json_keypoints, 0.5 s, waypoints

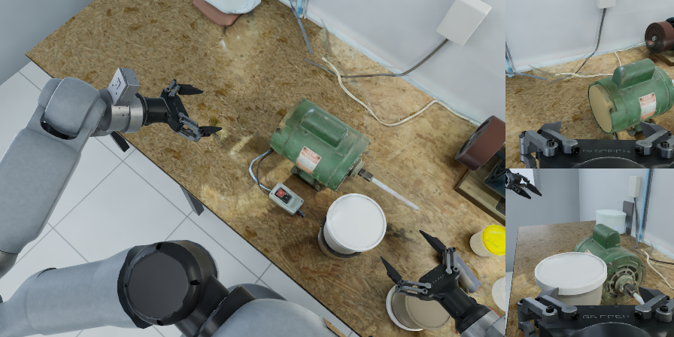R 342 -33 229, 31 90 -31, 95 -32 1, 102. L 302 450 294, 74 -34 -58, -41 -91 2, 102. Camera 26 109 1034, 28 23 -93, 64 -77 0
{"right": {"points": [304.9, -140.9, 266.0, 284.2, -13.4, 228.3, 399.5, -52.6, 229.0]}, "left": {"points": [213.0, 491.1, 363.6, 277.2, 394.7, 295.0, 326.5, 506.1, 292.9]}}

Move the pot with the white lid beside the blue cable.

{"right": {"points": [304.8, -140.9, 266.1, 284.1, -13.4, 228.5, 399.4, -52.5, 229.2]}, "left": {"points": [262.5, 353.5, 308.9, 281.8, 239.2, 240.5, 374.0, 318.8, 242.0]}}
